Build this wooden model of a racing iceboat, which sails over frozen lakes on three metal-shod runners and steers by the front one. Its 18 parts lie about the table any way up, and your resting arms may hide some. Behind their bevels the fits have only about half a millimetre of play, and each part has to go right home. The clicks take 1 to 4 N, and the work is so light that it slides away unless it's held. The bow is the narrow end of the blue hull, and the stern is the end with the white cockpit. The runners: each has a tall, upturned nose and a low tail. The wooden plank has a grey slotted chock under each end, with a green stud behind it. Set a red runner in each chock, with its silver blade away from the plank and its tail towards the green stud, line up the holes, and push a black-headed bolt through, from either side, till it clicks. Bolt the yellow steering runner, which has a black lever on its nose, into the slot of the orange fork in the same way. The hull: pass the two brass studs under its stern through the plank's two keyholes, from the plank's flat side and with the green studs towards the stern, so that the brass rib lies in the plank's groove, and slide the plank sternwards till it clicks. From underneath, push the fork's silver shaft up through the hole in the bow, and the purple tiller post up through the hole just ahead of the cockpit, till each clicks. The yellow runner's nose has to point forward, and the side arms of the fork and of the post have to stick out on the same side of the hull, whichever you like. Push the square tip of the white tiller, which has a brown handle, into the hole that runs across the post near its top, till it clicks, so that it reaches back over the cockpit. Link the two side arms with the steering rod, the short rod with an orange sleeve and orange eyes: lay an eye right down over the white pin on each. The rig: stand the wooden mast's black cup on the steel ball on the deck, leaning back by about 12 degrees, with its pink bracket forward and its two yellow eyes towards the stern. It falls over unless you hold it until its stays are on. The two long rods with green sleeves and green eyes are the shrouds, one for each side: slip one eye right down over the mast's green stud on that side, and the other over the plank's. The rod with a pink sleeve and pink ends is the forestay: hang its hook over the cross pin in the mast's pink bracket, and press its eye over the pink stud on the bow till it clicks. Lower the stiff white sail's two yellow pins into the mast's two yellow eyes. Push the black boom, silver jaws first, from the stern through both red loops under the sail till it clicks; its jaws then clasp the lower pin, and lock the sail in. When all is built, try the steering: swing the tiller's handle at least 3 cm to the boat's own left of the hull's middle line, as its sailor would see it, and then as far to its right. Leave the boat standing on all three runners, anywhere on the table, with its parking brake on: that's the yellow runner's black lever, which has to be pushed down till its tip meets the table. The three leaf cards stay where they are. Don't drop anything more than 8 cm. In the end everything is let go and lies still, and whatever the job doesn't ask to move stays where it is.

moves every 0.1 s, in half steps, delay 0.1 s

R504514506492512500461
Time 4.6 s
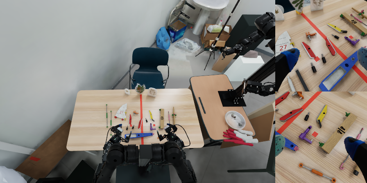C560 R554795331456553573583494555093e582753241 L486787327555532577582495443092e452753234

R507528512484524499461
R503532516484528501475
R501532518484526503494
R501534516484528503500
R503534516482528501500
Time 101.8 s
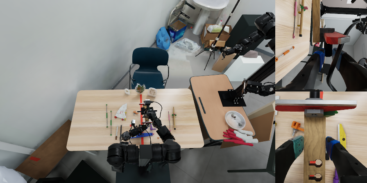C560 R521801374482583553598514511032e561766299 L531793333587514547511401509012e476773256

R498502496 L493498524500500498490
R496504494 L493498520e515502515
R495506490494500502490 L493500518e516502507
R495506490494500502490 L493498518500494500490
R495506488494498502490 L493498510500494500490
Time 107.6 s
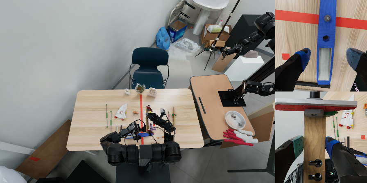C560 R522763348426534558538592495032e560773268 L508821320521598501514498401058e452763291

R508496506 L489518489499506510500
R508498506 L488512491498504508500
R508498508 L491506489496502506500
R508498508 L491506489498502506500
R510498509 L490506491498502506500
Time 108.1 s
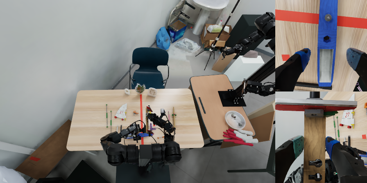C560 R522763347426534558538592495032e560773267 L508822320519598502513499401058e452763292

R510498509 L489506489496502506500
R508498508 L489506489496502506500
R508498508 L490504491498502506500
R508498508 L490504491498502506500
R508498508 L489506489496502506500
R508498508 L489506489496502506500
R506500506 L488506491498502506500
R506500504 L491504489498502506500
R504500502 L491506489496502506500
R504500502 L489506489496502508500
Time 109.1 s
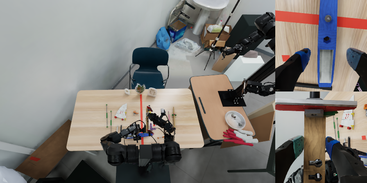C560 R523763348427533559538592495032e560773267 L508822320519598502513499401058e452763292

R504500502 L488506491498502508500
R504502502 L488506491498502506500
R504500502 L491506489496502506500
R504500502 L491504489496502506500
L488506491498502506500
L490506491498502506500
L491506489496502506500
L485506485495502510500
L479508483493504512500
L479510481493504512500
L483508485495504510500
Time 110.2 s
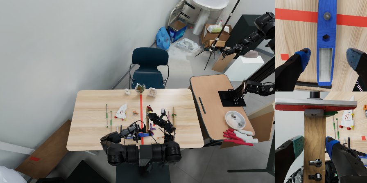C560 R523763348427533560538592495032e560773267 L507823319517599500512498401058e452763292

L487506487496502508500
L489506489496502508500
L489506489498502508500
L489506489498502506500
L491504487496502506500
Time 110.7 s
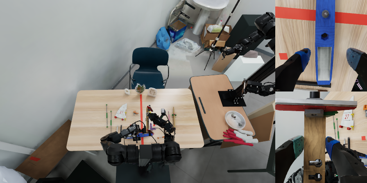C560 R523763348427533560538592495032e560773267 L507823319516599500512498401058e452763292

L489504489496502506500
L488506491496502506500
L489506489496502506500
L489504489498502508500
L489504489498502508500
L489506489496502506500
L489506489496502506500
L488506491498502506500
L490518491498502506500
L490532491498502506500
L488540491498502508500
L491542487496504508500
